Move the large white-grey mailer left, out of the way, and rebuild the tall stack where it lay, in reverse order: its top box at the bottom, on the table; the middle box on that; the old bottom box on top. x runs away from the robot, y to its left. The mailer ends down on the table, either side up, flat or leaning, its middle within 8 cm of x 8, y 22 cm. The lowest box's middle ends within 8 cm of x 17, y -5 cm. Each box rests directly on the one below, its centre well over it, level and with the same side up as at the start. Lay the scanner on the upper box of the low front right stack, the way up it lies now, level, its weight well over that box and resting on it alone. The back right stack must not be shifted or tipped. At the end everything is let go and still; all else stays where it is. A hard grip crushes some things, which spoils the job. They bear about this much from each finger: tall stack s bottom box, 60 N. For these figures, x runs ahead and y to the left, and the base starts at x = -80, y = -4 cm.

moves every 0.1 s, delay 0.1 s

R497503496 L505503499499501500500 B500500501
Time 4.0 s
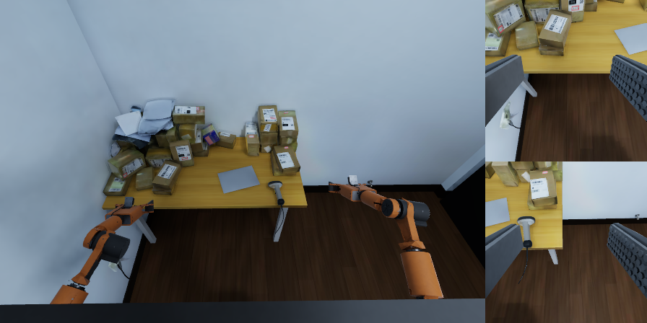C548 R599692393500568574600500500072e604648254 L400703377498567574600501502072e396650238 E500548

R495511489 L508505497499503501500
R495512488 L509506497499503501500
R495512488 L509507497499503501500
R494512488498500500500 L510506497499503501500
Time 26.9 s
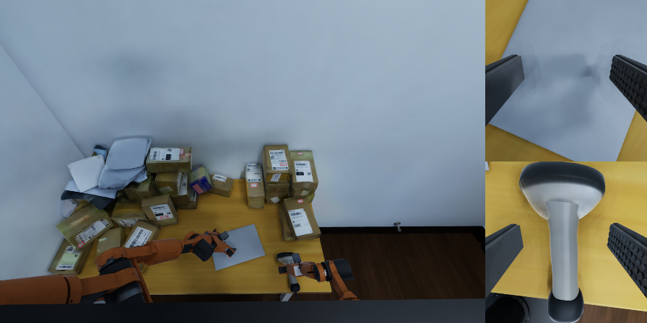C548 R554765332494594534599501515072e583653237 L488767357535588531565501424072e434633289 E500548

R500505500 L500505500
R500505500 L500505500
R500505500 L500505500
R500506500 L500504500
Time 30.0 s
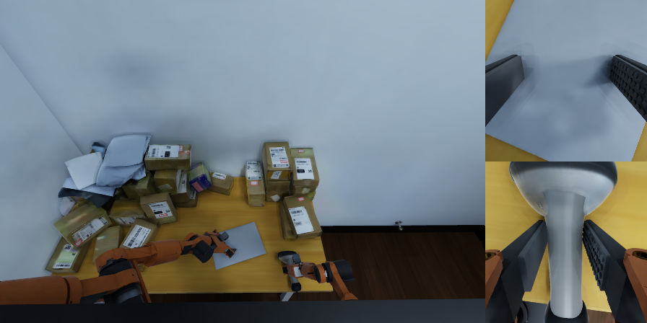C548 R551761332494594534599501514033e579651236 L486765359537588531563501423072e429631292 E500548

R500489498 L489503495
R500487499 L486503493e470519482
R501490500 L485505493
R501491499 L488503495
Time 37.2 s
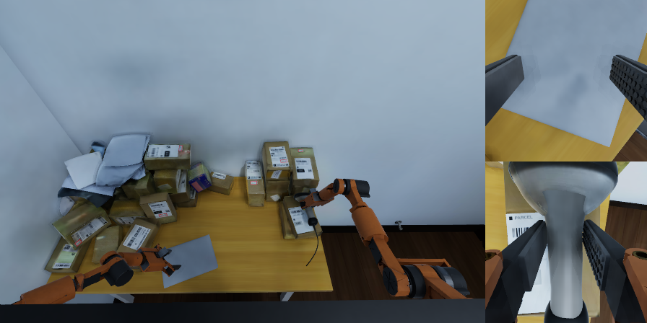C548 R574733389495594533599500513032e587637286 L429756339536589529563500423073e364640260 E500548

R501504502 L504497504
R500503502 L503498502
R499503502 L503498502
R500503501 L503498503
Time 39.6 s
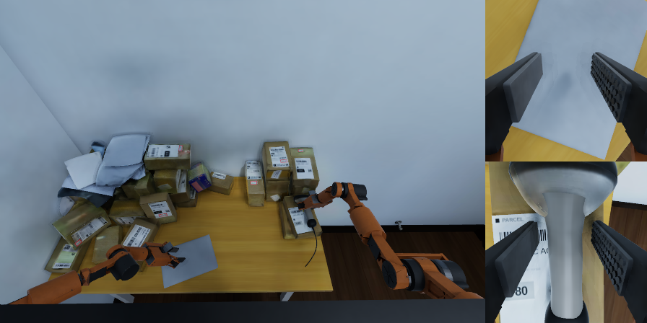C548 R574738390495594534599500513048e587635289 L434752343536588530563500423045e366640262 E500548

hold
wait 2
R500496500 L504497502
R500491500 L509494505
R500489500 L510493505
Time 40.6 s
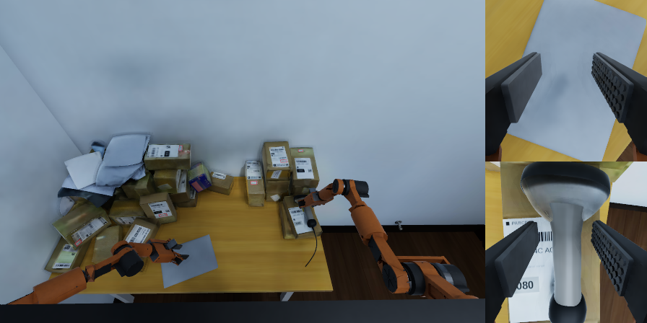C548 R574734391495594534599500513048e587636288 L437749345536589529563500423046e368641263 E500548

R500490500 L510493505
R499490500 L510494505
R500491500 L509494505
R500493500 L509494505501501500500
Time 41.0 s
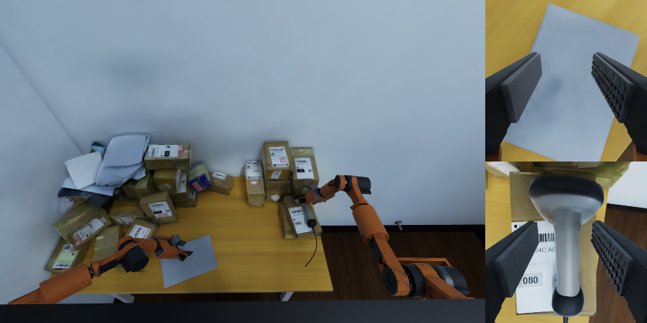C548 R574728391495594534599500513048e587637286 L442746348536589530564500423046e371641265 E500548

R499494500 L510493506
R499494500 L511493505501502500500
R499494500 L511493505502503500500
R499494500501500501500 L510494506502502500500
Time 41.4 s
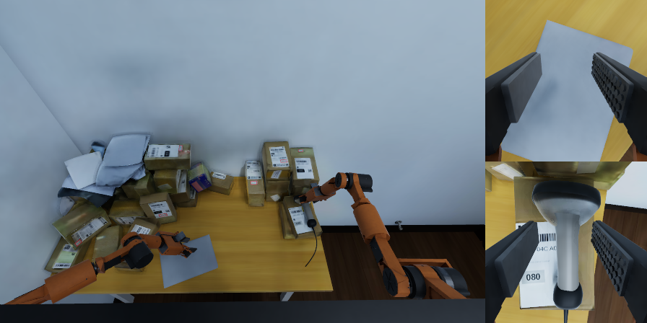C548 R574725391495594534599500513048e587637286 L447742350537588530562501421046e373641267 E500548

R499494500 L510494506502502500500
R499495499 L510493505501503500500
R499495500 L509494505501502501500
R499496500500500501500 L509494505502502501500
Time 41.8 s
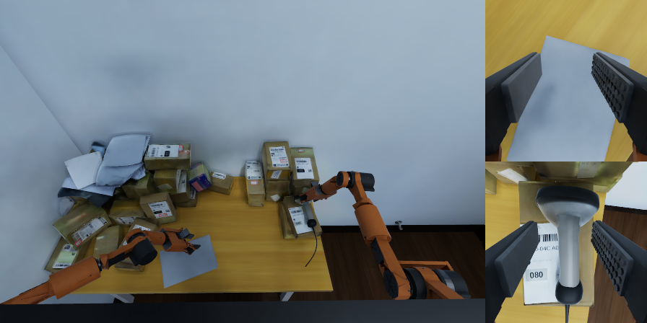C548 R573722391495593535599501513048e587638285 L451739353537587531559504419046e374641269 E500548

R499496500 L510493505502503500500
R499495500 L510494505501502500500
R499495500500500501500 L510493506502502500500
R499496499 L511493506502503500500
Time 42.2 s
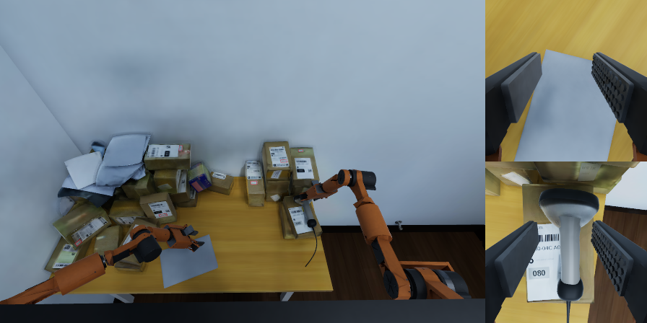C548 R573720391493593535599502513048e587638285 L455736354538587532556506417046e376641271 E500548

R499496500500500501500 L510493505502503500500
R499496500 L511493506502503500500
R499496500501500501500 L509495504
R499496500 L509494505501502500500e508503500
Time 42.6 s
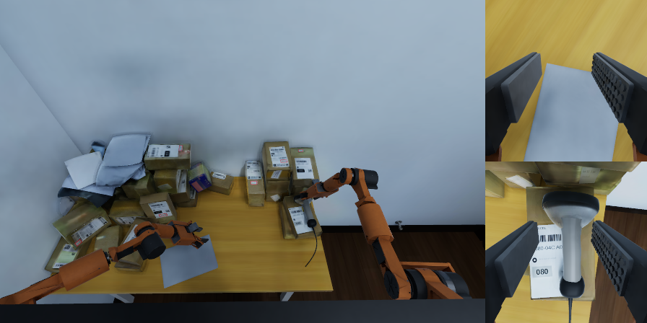C548 R572718391492593536599504513048e588638284 L460733357540586533552508415046e378641273 E500548

R499496499 L510493505502503500500e509503500
R498496500500500501500 L510493505502502500500
R499496500 L510494505502502500500
R499495500500500501500 L510494506502503500500
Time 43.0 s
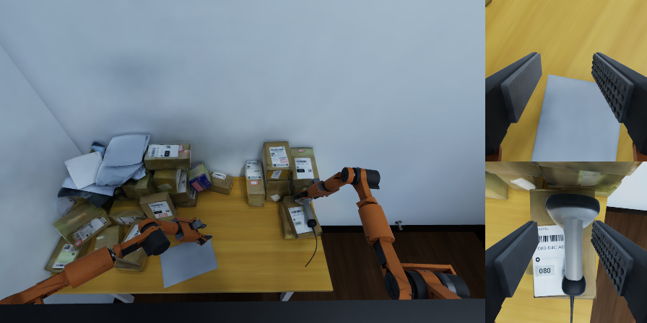C548 R572716391491593536599505513048e588638284 L464730359541585533550510414046e381641274 E500548

R499495500 L510493506502503500500
R499496500500501501500 L510493506502502500500
R499496500 L509494505501502501500
R499496500501500501500 L509494504501503501500
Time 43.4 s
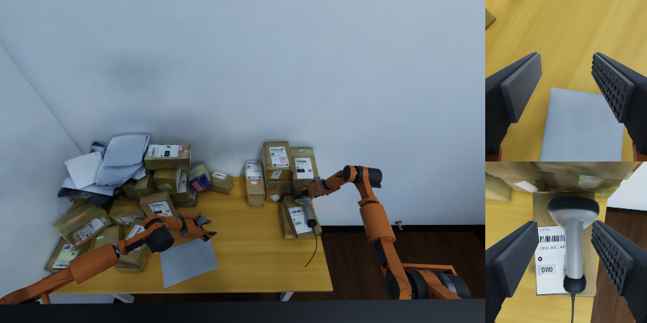C548 R572714391490593536599505512048e588638284 L468727361542584534547513412046e383641276 E500548

R499495500 L510493505502503500500e509503500
R499496500 L510494505502503500500e511504499
R499496500 L511494505502502500500
R499495500500500501500 L511493505502502500500
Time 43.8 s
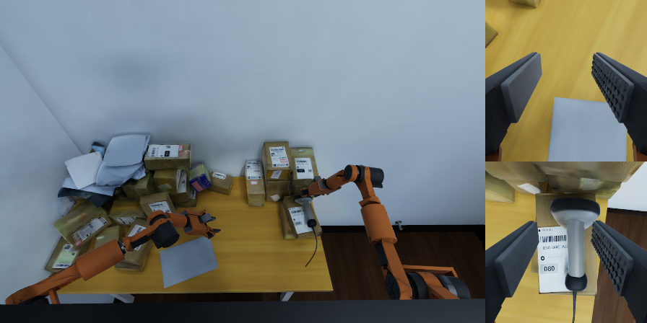C548 R571712391489592537599506512048e588639283 L473724363543583535542516410046e387641278 E500548

R499495500 L510493505502503500500
R498496500500500501500 L510493506502503500500
R499496500 L509494505
R499496500501500501500 L510494505501502500500
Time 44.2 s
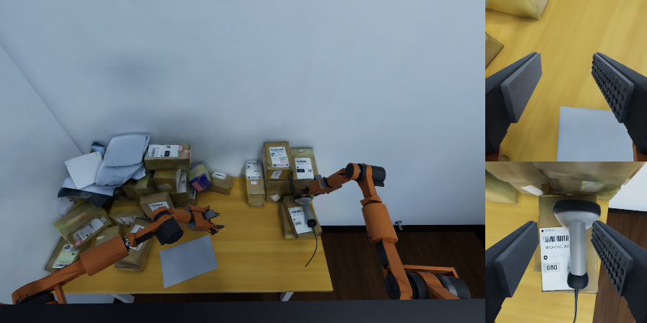C548 R571710390488592537599508512048e588639283 L477721366544582536539518410046e389641280 E500548

R499496500 L510494505502503500500
R499496499 L510493506502503500500e511502501
R499495500500500501500 L510494505501503500500e512502500
R499496500 L511493505501502500500
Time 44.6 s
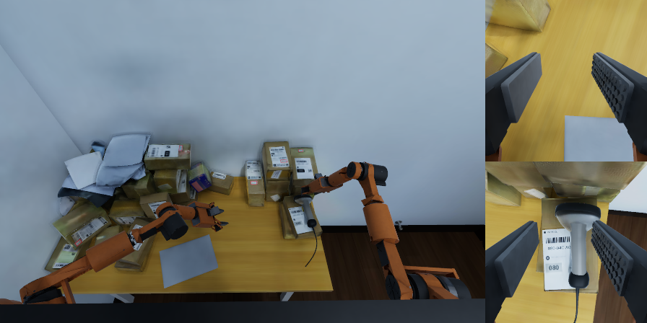C548 R570707391488592538599508513048e588639282 L481718368545582536535521409046e392640281 E500548

R499496500500500501500 L510493505502502500500
R499495500 L511493505502502500500
R499496500500501501500 L509495505502502501500
R499496500 L509494505502503500500
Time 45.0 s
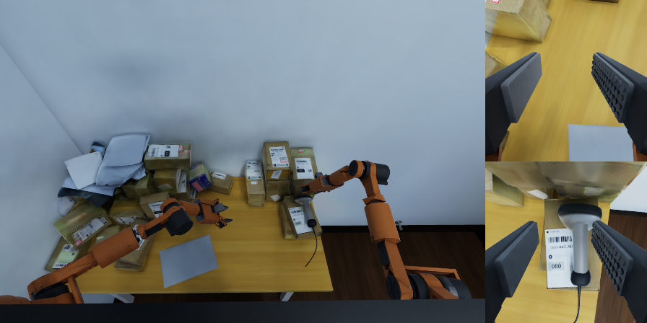C548 R570705390486592538599510512048e588639282 L486715370547581536532523408046e395640284 E500548

R499495500501500501500 L510493505502503500500
R499495500 L510493505501502500500
R498496500 L511493506502503500500
R499496500500500501500 L511493506502503500500e511500502
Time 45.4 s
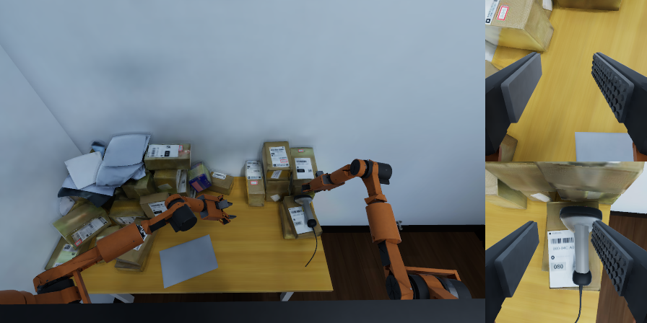C548 R570703390485591538599511512048e588639282 L490711373548580537528526407046e398638286 E500548

R499495500 L510493505502502500500e512501501
R498495500 L511494505501502500500
R499496500500500501500 L509495505501503501500
R499496500 L509493505502502500500
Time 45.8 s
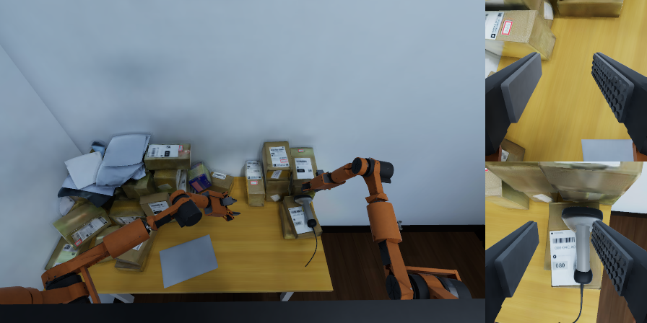C548 R569701390484591538599512512048e588639282 L495709375549579537524528407046e402638288 E500548

R499496500501500501500 L510493505502502500500e509500501
R499496500 L510494505502503500500
R499496500 L511493506502503500500
R499495500500500501500 L511493505
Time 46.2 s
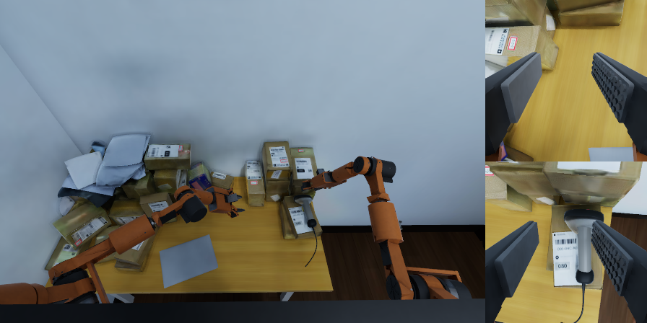C548 R569699390483590539598513512048e588639282 L499706377550578537520531407046e405636290 E500548

R499495500 L511493505501502500500
R499495500500500501500 L510493506502503500500
R499496500 L509494505502503500500
R499496500500500501500 L509494504502503500500
